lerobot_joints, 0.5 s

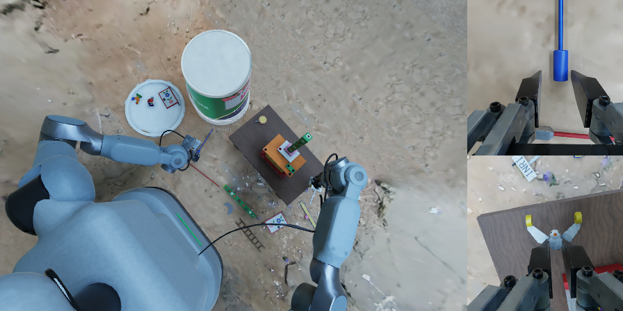R joints -12 65 -27 63 149 35 82, 556 -176 206, 0 4 -100, -99 11 0, 12. L joints 70 -44 18 -96 -91 14 -51, 246 264 16, 21 8 -97, 33 -94 0, 27. Camera 274 3 1205, 9 11 -99, 77 -64 0
{"right_j1.pos": -11.6, "right_j2.pos": 64.7, "right_j3.pos": -26.9, "right_j4.pos": 63.4, "right_j5.pos": 148.5, "right_j6.pos": 35.1, "right_j7.pos": 81.5, "right_grip.pos": 11, "left_j1.pos": 69.8, "left_j2.pos": -44.3, "left_j3.pos": 18.0, "left_j4.pos": -96.1, "left_j5.pos": -90.5, "left_j6.pos": 13.6, "left_j7.pos": -51.3, "left_grip.pos": 27}

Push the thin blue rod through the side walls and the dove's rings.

{"right_j1.pos": -11.6, "right_j2.pos": 64.7, "right_j3.pos": -26.9, "right_j4.pos": 63.4, "right_j5.pos": 148.5, "right_j6.pos": 35.1, "right_j7.pos": 81.5, "right_grip.pos": 0, "left_j1.pos": 69.8, "left_j2.pos": -44.6, "left_j3.pos": 18.0, "left_j4.pos": -96.0, "left_j5.pos": -90.4, "left_j6.pos": 13.5, "left_j7.pos": -51.2, "left_grip.pos": 26}
